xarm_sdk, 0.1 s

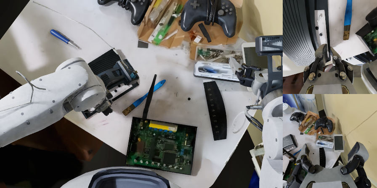R 461 -240 215, 83 12 -55, 14 -99 0, 126. L 355 121 12, 4 -14 -99, -77 -63 6, 6. Camera 164 1 986, 23 2 -97, 10 -99 0
right.set_servo_cartesian([461.5, -239.6, 214.5, 179.8, -56.6, 8.4])
right.set_gripper_position(850)
left.set_servo_cartesian([355.3, 121.0, 12.4, 176.7, -7.9, -50.2])
left.set_gripper_position(43)

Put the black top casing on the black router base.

left.set_servo_cartesian([342.2, 125.0, 36.8, 176.7, -7.9, -52.3])
left.set_gripper_position(0)
